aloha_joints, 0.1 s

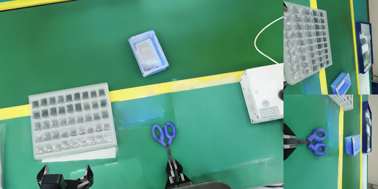R joints 34 -15 38 -90 -5 -16 -37, 220 -78 19, 90 5 -44, 5 -100 0, 10. L joints 57 11 3 -144 6 30 -2, 265 227 164, 82 -12 -56, -16 -99 -2, 107. Camera 149 36 1118, 28 -5 -96, -17 -99 0
[0.988, 0.195, 0.052, -2.508, 0.101, 0.519, -0.042, 1.00, 0.591, -0.264, 0.667, -1.570, -0.083, -0.280, -0.639, 0.10]

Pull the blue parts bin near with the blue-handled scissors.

[0.988, 0.195, 0.052, -2.508, 0.101, 0.519, -0.042, 1.00, 0.590, -0.265, 0.668, -1.570, -0.084, -0.279, -0.640, 0.26]
